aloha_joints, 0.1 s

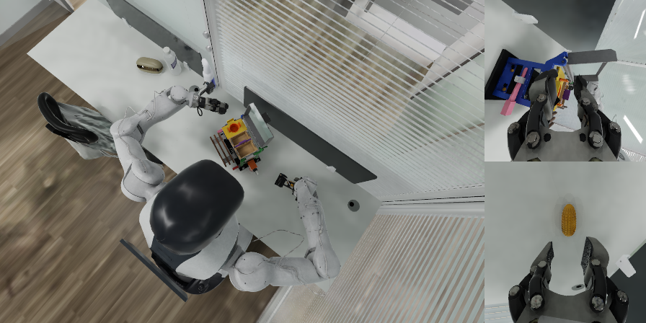R joints -13 -38 -4 -92 -55 -46 48, 442 -248 64, 16 6 -98, 96 20 17, 47. L joints 56 -30 -51 -72 -55 -7 -52, 504 309 212, 54 -78 -31, 19 -24 95, 24. Camera 139 -96 1312, 17 13 -98, 63 -77 1
[0.975, -0.521, -0.882, -1.252, -0.954, -0.119, -0.912, 0.20, -0.228, -0.672, -0.073, -1.603, -0.958, -0.800, 0.833, 0.39]

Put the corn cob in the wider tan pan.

[0.974, -0.521, -0.882, -1.252, -0.954, -0.119, -0.912, 0.20, -0.228, -0.674, -0.072, -1.598, -0.958, -0.799, 0.831, 0.40]
